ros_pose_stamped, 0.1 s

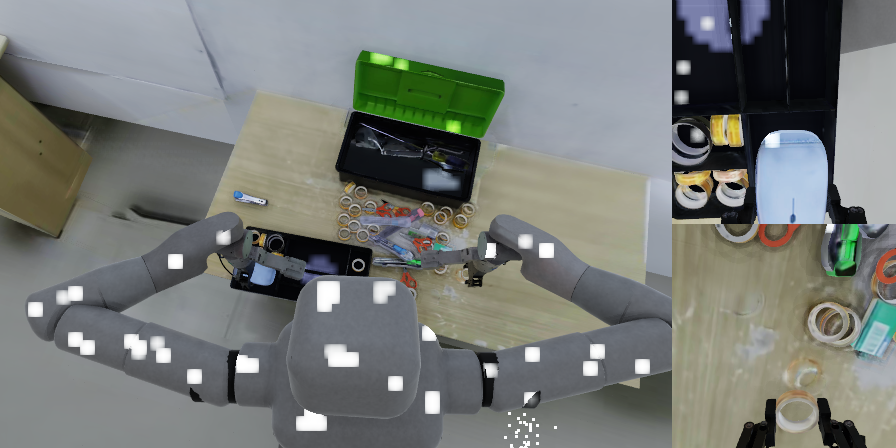R 263 -300 68, 0 1 -100, 100 0 0, 33. L 259 259 92, 0 0 -100, -98 19 0, 57. Camera -9 24 1211, 33 2 -94, 1 -100 -2
right_pose: {position: {x: 0.2627, y: -0.2998, z: 0.0677}, orientation: {x: -0.709, y: -0.705, z: -0.003, w: 0.001}}
right_gripper: {position: 0.0333}
left_pose: {position: {x: 0.2592, y: 0.2593, z: 0.0916}, orientation: {x: 0.636, y: -0.772, z: -0.001, w: 0.002}}
left_gripper: {position: 0.0574}

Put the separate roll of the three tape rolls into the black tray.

right_pose: {position: {x: 0.2676, y: -0.2721, z: 0.0690}, orientation: {x: -0.682, y: -0.731, z: -0.003, w: 0.001}}
right_gripper: {position: 0.0198}
left_pose: {position: {x: 0.2868, y: 0.2498, z: 0.0919}, orientation: {x: 0.637, y: -0.771, z: 0.000, w: 0.002}}
left_gripper: {position: 0.0444}
